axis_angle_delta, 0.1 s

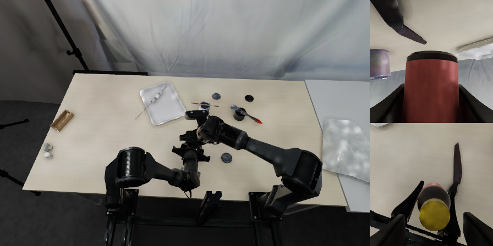R 216 -4 202, 28 19 -94, 19 -97 -13, 57. L 236 12 101, 86 -9 -51, 19 97 16, 49. Camera -148 30 931, 52 2 -86, 4 -100 0

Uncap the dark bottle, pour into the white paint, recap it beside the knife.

right position: 0.8 0.3 -1.6; rotation: 0.28 -0.21 0.94 1.0; gripper: 5.8
left position: 0.0 0.0 0.0; rotation: -0.76 0.27 0.58 0.1; gripper: 0.5
